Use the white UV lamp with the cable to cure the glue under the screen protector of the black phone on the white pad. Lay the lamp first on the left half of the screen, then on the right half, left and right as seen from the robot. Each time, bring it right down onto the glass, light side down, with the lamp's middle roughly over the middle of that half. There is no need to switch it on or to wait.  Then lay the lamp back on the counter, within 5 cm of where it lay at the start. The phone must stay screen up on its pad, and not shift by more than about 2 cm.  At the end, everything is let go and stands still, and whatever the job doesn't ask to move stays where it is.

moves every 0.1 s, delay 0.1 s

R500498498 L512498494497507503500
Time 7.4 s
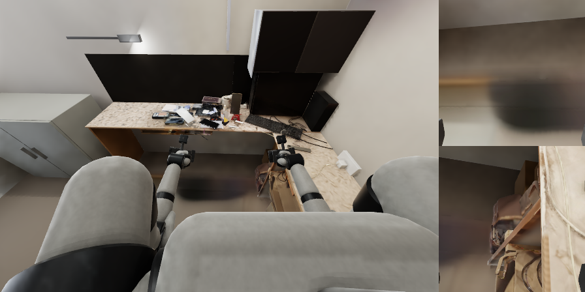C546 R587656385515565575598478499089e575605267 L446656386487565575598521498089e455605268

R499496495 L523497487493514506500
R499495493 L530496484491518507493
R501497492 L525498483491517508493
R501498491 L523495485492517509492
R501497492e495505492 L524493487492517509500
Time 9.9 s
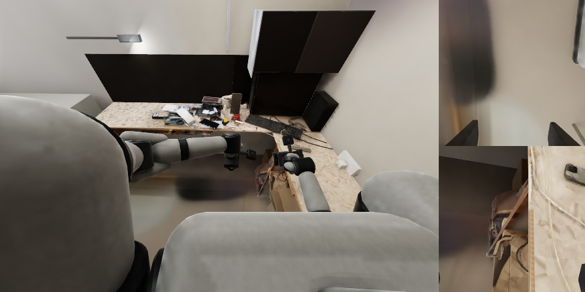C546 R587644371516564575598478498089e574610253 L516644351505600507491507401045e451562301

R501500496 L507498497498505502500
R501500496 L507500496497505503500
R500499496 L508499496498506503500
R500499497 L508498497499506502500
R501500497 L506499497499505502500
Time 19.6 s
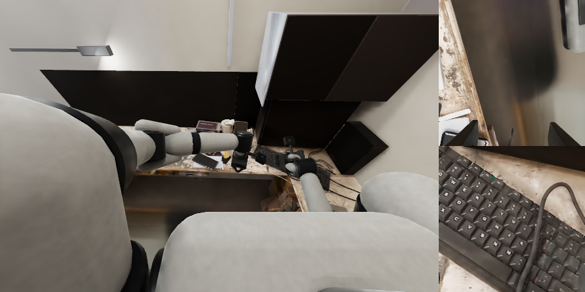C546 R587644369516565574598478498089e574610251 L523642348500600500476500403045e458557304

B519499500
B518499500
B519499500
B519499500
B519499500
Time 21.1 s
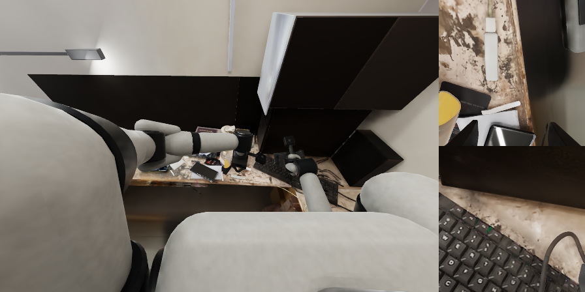C546 R587644369516565574598478498089e574610251 L523642348500600500476500403045e458557304

B509499500
hold
hold
hold
hold
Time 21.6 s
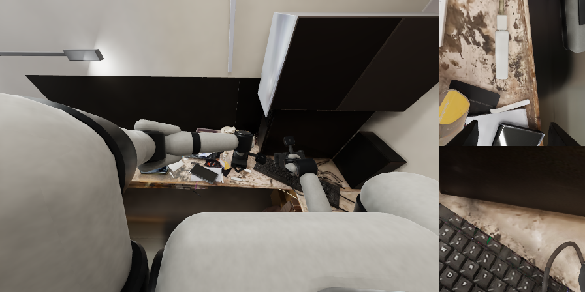C546 R587644369516565574598478498089e574610251 L523642348500600500476500403045e458558304

L501515502
L503529504500501500500
L504535502
L505522499
L506516501500502499500
L505516503
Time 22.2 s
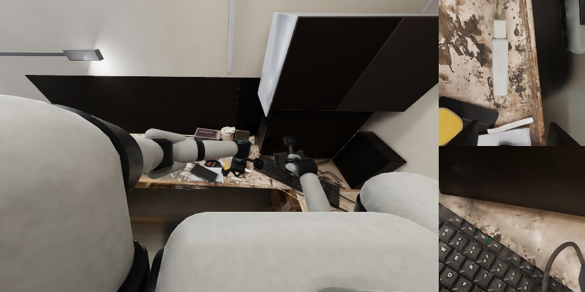C546 R587644369516565574598478498089e574610251 L523653349499600499475498403045e462564303

L503517503
L504515500
L504510502
L504508503
L503508502
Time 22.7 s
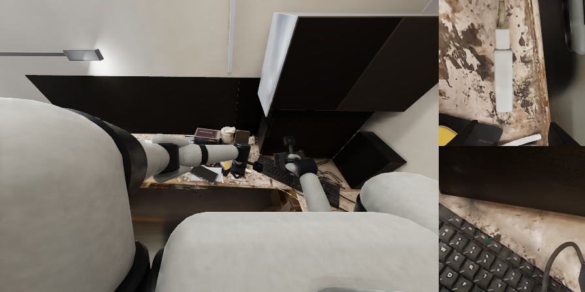C546 R587644369516565574598478498089e574610251 L523660350499600499474498404045e465567303

L503508502
L503508501501501499500
L503506502
L503504501
L503502502
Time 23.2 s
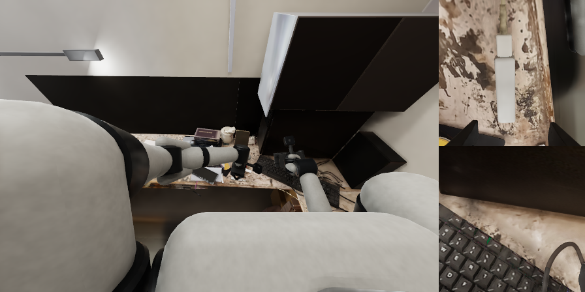C546 R587644369516565574598478498089e574610251 L524663350499600499473499404045e466568303

L503500502
L502500502
hold
hold
hold
hold
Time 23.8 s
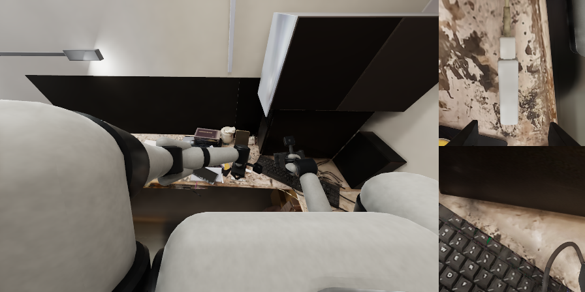C546 R587644369516565574598478498089e574610251 L524663351500600499473499404045e467570302

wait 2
L503512501
L506525502
L505527498
L505521495
L504511499
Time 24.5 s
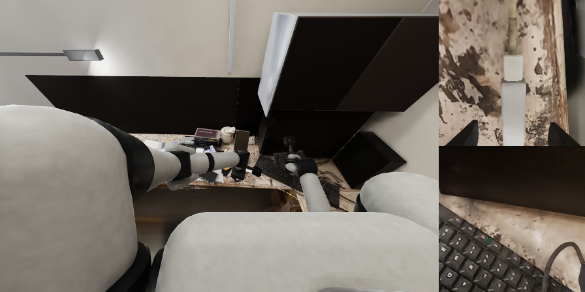C546 R587644369516565574598478498089e574610251 L525672351499600499473499404045e471573301

L502507500
L501503500500499500460
L501502499500499500460
L500500500500499500470
L500500500500500500486
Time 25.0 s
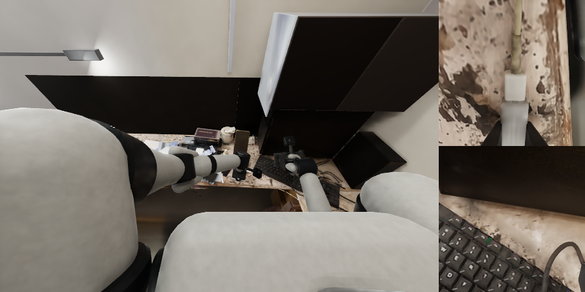C546 R587644369516565574598478498089e574610251 L526674351500600500473500404015e473574301

L499500500500500500486
L499500500500500501486
L499491500
L499483500
L497472496
L492467492
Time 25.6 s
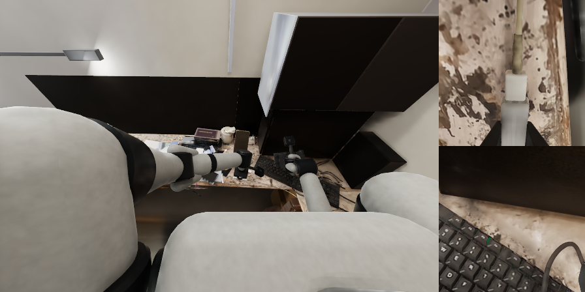C546 R587644369516565574598478498089e574610251 L529667351502600501472502404015e471573301

L488482494
L490495499
L494501498
L496501496
L497501496
